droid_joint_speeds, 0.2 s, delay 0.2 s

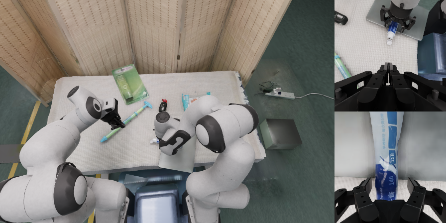R joints -15 16 40 -153 -36 162 112, 335 -28 36, 0 0 -100, -99 14 0, 64. L joints -8 -23 15 -155 -27 122 58, 358 193 235, -7 -48 -87, -98 -12 14, 1. Camera -115 -22 1198, 50 -3 -86, -2 -100 2

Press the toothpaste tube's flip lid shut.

[0.00, 0.00, 0.00, 0.00, 0.00, 0.00, 0.00, 0.25, 0.00, 0.00, 0.00, 0.00, 0.00, 0.00, 0.00, 1.00]
